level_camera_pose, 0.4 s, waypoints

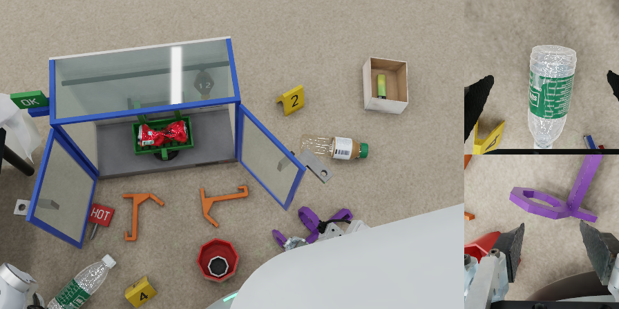R 138 1086 170, -28 93 25, 77 38 -52, 52. L -391 1085 41, -2 100 -2, -78 0 62, 100. Camera 1172, 0 94 35, 100 0 0
R534772292472593525577538448052 L402771260498600498422500562100

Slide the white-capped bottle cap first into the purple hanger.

R536773291480597509598521494044 L402781262499600499425500566080
